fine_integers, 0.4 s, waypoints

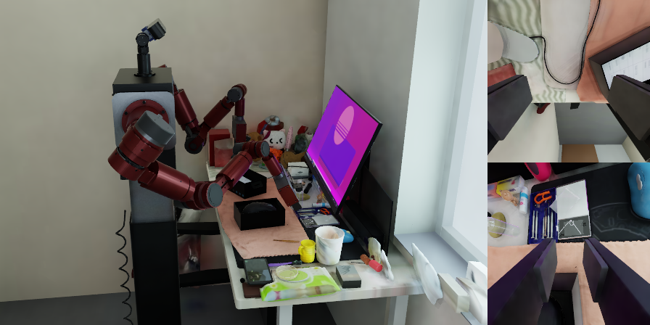R 513 -73 89, 49 20 -85, 1 -98 -22, 26. L 370 439 126, -3 0 -100, 0 -100 0, 78. Camera 79 -1767 882, 13 93 -34, 99 -14 0
51284,-7315,8880,-28271,634,-7374,2633,37024,43934,12593,31404,-74,-531,7768

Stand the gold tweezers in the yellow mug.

42331,-17356,7039,-30865,4215,-6606,2592,37024,43934,12593,31404,-74,-531,7767
